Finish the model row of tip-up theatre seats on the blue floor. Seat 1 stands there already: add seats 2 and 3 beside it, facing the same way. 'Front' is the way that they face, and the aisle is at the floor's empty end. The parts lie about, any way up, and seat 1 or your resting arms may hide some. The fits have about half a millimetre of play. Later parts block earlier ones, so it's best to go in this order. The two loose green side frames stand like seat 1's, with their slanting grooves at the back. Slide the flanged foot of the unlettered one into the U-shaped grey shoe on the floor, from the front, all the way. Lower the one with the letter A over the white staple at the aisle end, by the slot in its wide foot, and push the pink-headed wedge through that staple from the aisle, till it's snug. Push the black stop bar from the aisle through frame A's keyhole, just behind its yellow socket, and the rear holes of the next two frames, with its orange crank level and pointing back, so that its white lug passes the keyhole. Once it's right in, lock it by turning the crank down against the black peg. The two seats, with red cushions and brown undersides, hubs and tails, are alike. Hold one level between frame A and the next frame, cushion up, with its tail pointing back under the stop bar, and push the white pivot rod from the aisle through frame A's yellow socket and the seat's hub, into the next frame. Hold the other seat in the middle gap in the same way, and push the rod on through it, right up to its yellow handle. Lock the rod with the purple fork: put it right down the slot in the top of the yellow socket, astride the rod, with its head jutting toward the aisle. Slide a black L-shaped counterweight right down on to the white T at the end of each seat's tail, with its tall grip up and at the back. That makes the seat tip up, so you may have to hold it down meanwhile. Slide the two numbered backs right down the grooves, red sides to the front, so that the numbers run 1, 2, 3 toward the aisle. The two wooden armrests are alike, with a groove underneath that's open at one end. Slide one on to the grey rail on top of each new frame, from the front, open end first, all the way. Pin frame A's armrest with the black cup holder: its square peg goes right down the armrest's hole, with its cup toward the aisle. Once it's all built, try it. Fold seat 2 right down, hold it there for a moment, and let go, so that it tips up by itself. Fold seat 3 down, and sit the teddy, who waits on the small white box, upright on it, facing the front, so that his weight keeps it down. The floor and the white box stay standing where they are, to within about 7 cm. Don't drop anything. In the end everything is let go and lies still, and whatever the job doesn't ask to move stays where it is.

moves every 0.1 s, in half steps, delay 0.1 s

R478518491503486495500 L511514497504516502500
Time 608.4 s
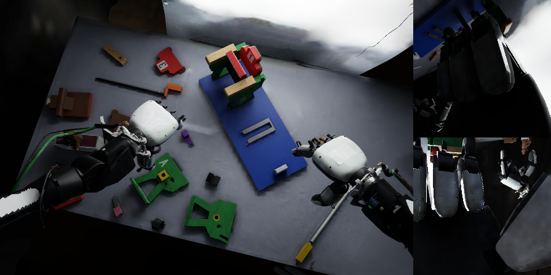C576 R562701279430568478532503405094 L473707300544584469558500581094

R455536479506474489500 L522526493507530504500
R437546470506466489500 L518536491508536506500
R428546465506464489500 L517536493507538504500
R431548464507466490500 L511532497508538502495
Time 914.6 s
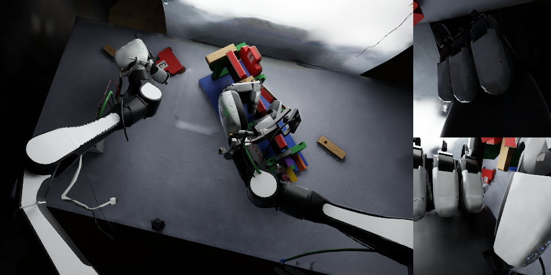C576 R536681322550574544565501424040 L464732365565561545444499583062

R532504526482516527490
R530506529482516527490
R526506532484516527490
R523506534483514529490
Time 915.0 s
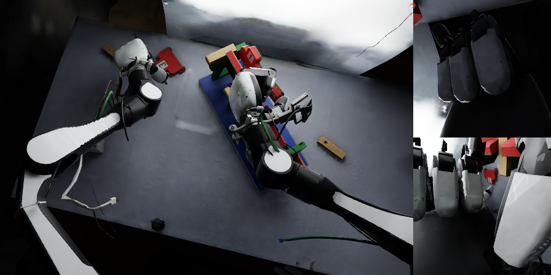C576 R541684326539588528556501417040 L464732365565561545443499582062

R520508535483514529490
R518508534484512527490
R513508531485510524490
R509504525490508520490
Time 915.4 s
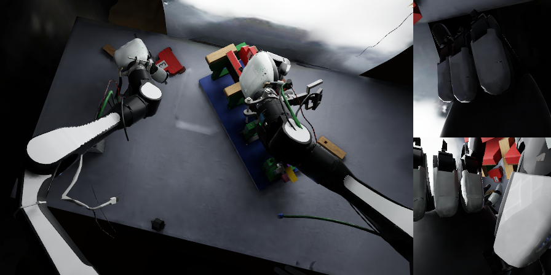C576 R546686331523597512548500412040 L464732365565561545443499582062

R502506517496504512490
R497510510499502506490
R494514503497500505490
R493516501
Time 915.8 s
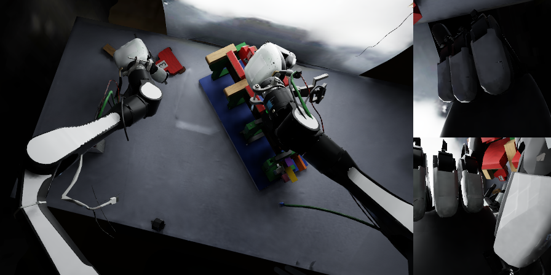C576 R547687334516598508545500411040 L464732365565561545443499582062

R495516502497500505490
R494512503
R495506502
R495502502
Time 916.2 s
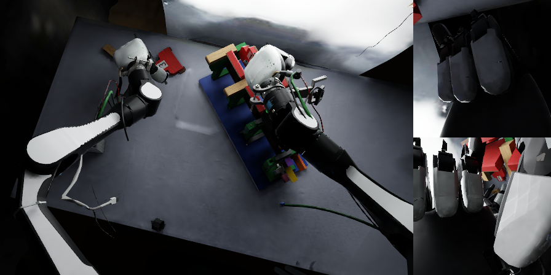C576 R547690334514599506544499410040 L464732365565561545443499582062

R495500502
R493502501
R494502499
R496500500
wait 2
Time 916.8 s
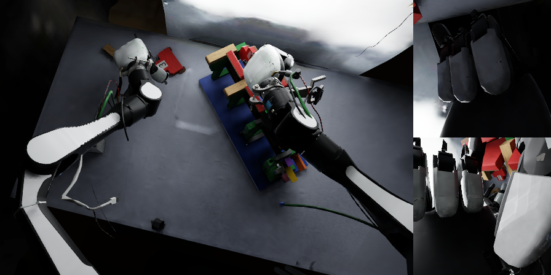C576 R546691334514599507545500411040 L464732365565561545443499582062

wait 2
R496506500
R494512499
R494516499
R496516498
R498512499
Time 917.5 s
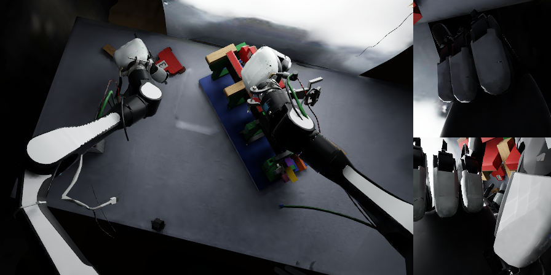C576 R545693334513599507545500411040 L464732365565561545443499582062

R498512499
R496512500
R498512499
R498506499
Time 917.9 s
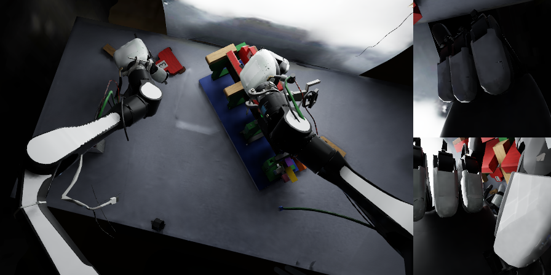C576 R545695334514599507545500411040 L464732365565561545443499582062

hold
hold
hold
R498508499
R498514499
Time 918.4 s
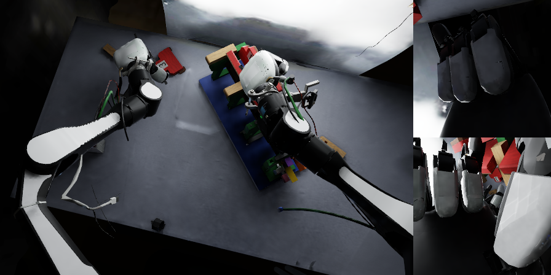C576 R545696334514599507545500411040 L464732365565561545443499582062

R496514498
R496514498
R496514498
R496514498
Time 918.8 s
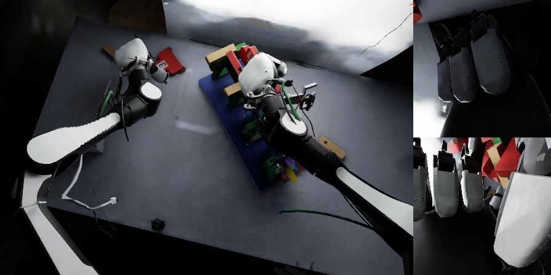C576 R544698334514599507545500411040 L464732365565561545443499582062

R498508499
R498504499
hold
hold
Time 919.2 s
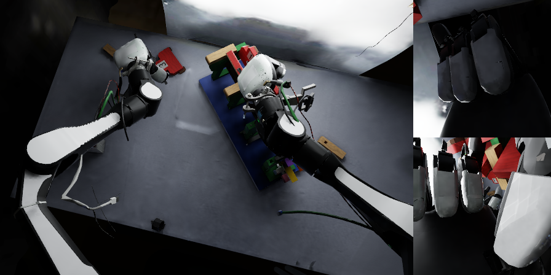C576 R544699334514599507545500411040 L464732365565561545443499582062

hold
R498502499500500500518
R498502499500500500518
R498504499499500502515
R500500500500500500509
R503500499500500500507
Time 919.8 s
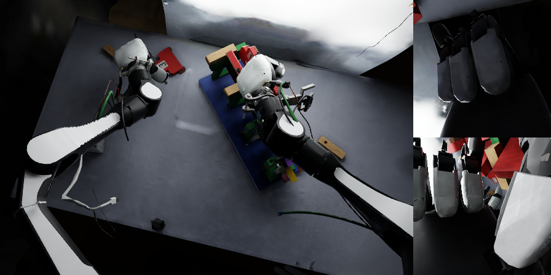C576 R543699334514599508546501411047 L464732365565561545443499582062

R501500498500500500506
R503502499500502500505
hold
hold
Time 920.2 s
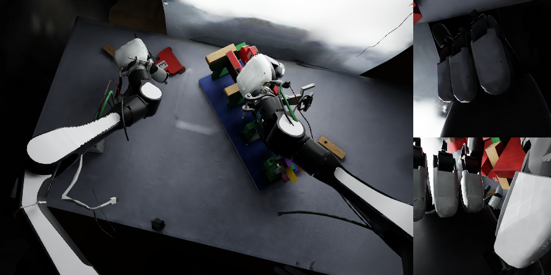C576 R543699334514599508545501411049 L464732365565561545443499582062

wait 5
R499494502 L499516506
R499490506 L500530513
R503474504 L501538512
R505460503 L504532509
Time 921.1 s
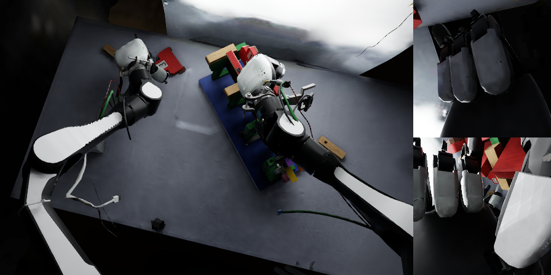C576 R544699334514599506545499411049 L464735367565561546443499582062

R504458505 L503522506
R506464505 L503516504
R505470503 L501512503
R505472503 L502512501
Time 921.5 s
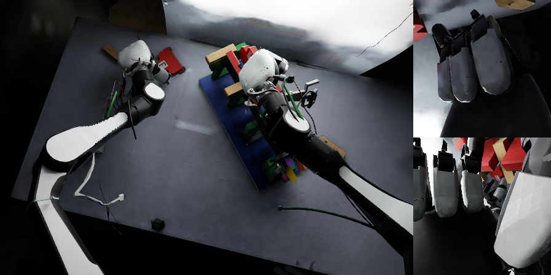C576 R544694334514599506545499411049 L465739368565561545443499582062

R505472503 L502510501
R505474503 L502510501
R504478505 L502508501
R503484506 L502508501500502500492
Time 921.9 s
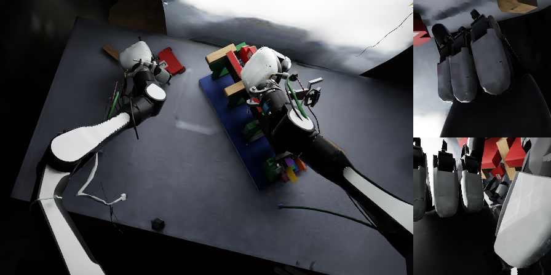C576 R545691333514599506545499411049 L465741368565561545443499582062

R502488505 L502510501500502500492
R501490503 L500508500500500500460
R503490504 L500504500500500500460
R502490505 L500502500500500500460
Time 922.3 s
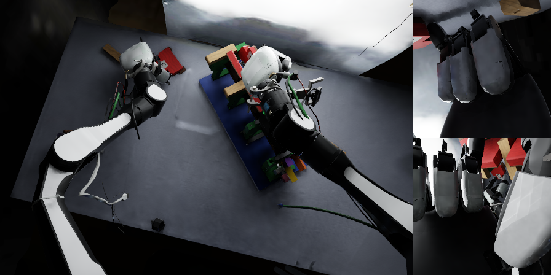C576 R545690333514599506545499411049 L466742368566561545444499583042

R502490505 L498502499500500500463
R501494503 L498502499500500500463
L498502499500500500463
hold
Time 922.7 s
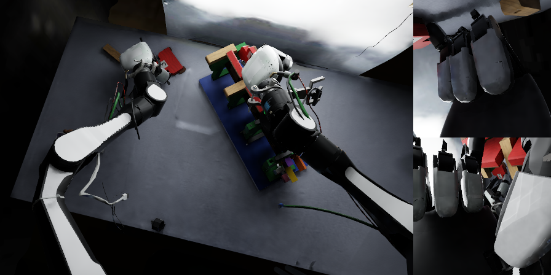C576 R545690334514599507545500410049 L466742368566561545444499583041

hold
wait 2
L500472500
L498444499498498499490
L511426501499490484490
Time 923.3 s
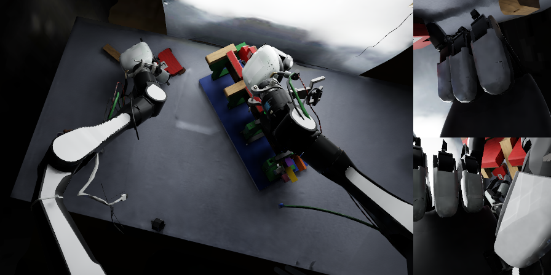C576 R546689334514599507545500410049 L466741367565562543445500583041

L521420504501482471490
L523432499499480468490
L531440493498480465490
L522462498500488478490
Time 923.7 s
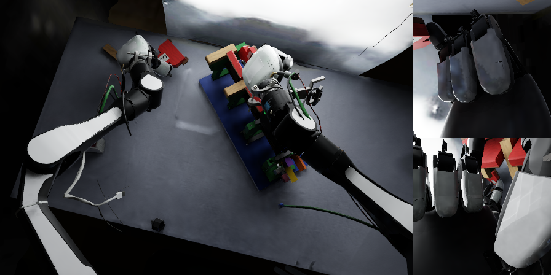C576 R546689334514599507545500411049 L469728367570551550437512576040

L508480502502496492490
L502492501
L501492503
L501492503
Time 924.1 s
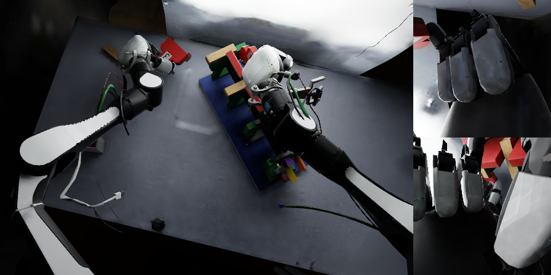C576 R546689334514599507545500411049 L471726366571546553435516574040

L501494503
hold
hold
hold
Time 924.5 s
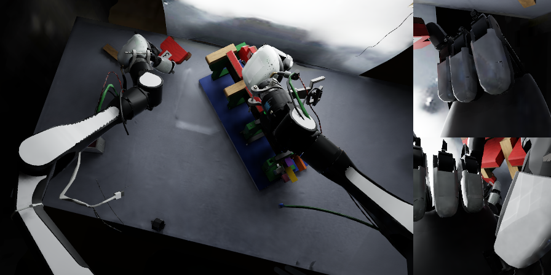C576 R546689334514599507545500411049 L471725367571546553435516574040

R518506478508510502500 L513488500501494489490
R536512456517520502500 L526476502503488477490
R539518450512518499500 L527476500502490479490
R542524445511518501500 L528478499502492479490
R544520442516520504500 L530474500502488474490
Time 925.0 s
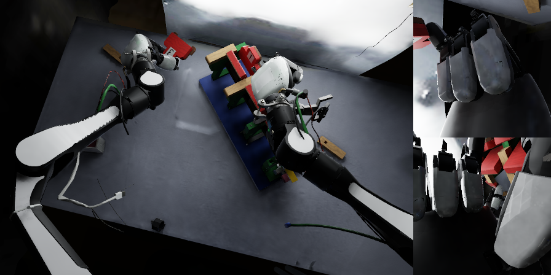C576 R551691328512598516534511407049 L475721367573535559432524570040

R539520442512516502500 L526476498502490479490
R540522440510518503496 L526474498502492479490
R541520438512522506500 L529474497503490477490
R540520435512522506500 L528474499502490479490
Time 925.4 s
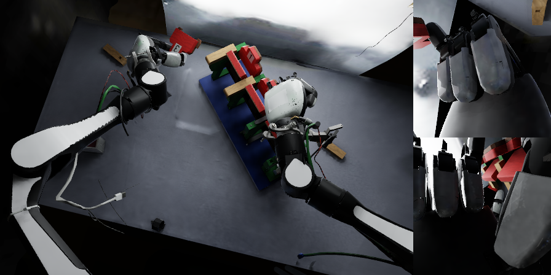C576 R558694318511596525521523405049 L481716367573521565432534565040

R541524434509522509500 L530474495500490478490
R540526435505524512500 L531470496502490474490
R538524443503522511500 L528472494503492477490
R537530450500522513495 L531470492502490474490
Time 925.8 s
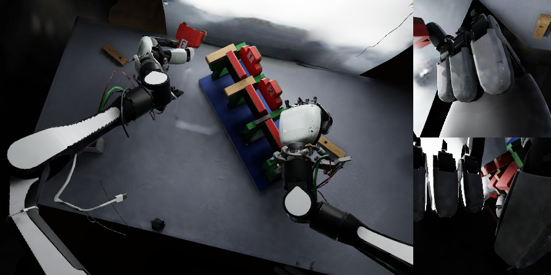C576 R565699306507595530504530405049 L486710367570508571434545560040

R536542451497526519495 L534464491502488470490
R529532466497520514500 L527474491501494480490
R531536471494520515500 L530474486500494478490
R531548471495524522500 L535464484500488469490
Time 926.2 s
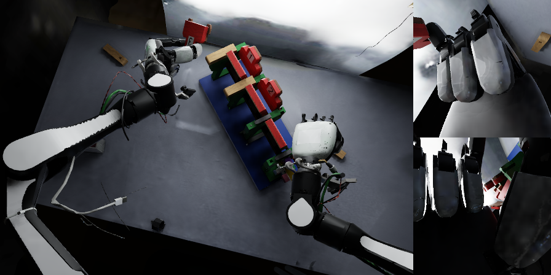C576 R571705298499596528486528405046 L492704366564495576438555556040

R536560469492528525495 L541460478502488465490
R541558474491530522495 L543460473501488464490
R541554481493528523500 L541464465498490465490
R540554484493528523500 L539462464498490465490
